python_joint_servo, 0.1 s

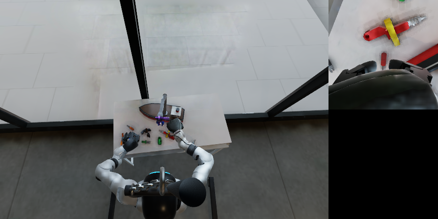R joints -54 -40 70 9 -43 29 11, 365 -97 64, 9 -13 -99, 76 65 -2, 21, tips -29 71 131, -24 94 129, -57 44 58. L joints -43 57 -100 22 81 58 38, 334 193 82, 88 25 -41, 22 -97 -13, 27, tips 23 60 122, 23 90 125, 50 34 46. Camera 26 -8 1100, 42 -2 -91, -2 -100 1
right.servo_j([-0.942, -0.700, 1.228, 0.156, -0.744, 0.499, 0.184])
right.gripper.move(0.021)
right.move_thumb(-0.029, 0.071, 0.131)
right.move_index(-0.024, 0.094, 0.129)
right.move_middle(-0.057, 0.044, 0.058)
left.servo_j([-0.744, 0.998, -1.737, 0.379, 1.420, 1.018, 0.665])
left.gripper.move(0.027)
left.move_thumb(0.023, 0.060, 0.122)
left.move_index(0.023, 0.090, 0.125)
left.move_middle(0.050, 0.034, 0.046)

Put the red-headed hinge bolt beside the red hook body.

right.servo_j([-0.941, -0.654, 1.264, 0.238, -0.784, 0.525, 0.163])
right.gripper.move(0.027)
right.move_thumb(-0.029, 0.072, 0.131)
left.servo_j([-0.748, 1.000, -1.745, 0.374, 1.436, 1.023, 0.637])
left.gripper.move(0.033)
left.move_thumb(0.023, 0.061, 0.121)
left.move_index(0.023, 0.089, 0.125)
